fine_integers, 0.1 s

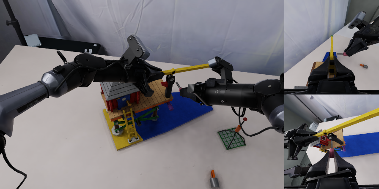R 394 -119 232, 36 75 -55, 40 -66 -64, 12. L 426 -30 265, 47 -77 -43, -85 -52 0, 9. Camera -16 -55 734, 60 10 -79, 16 -99 0
39427,-11928,23242,-22133,-2771,-6531,1207,42592,-3003,26458,20001,-11211,12627,929

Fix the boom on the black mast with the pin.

39659,-11182,23349,-21929,-2769,-6389,0,42586,-3000,26450,19979,-11215,12631,0
